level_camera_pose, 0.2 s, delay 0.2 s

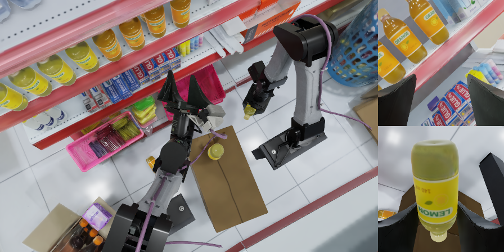R 276 988 290, 2 100 -2, 87 -2 -49, 46. L -16 546 246, 16 -35 92, 79 61 9, 67. Camera 1229, 0 98 21, 100 0 0
R569747322502600498587498451046 L496637311516465592579561509067

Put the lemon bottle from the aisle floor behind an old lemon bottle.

R556713313474596487595523481001 L514643292578481560529596494068
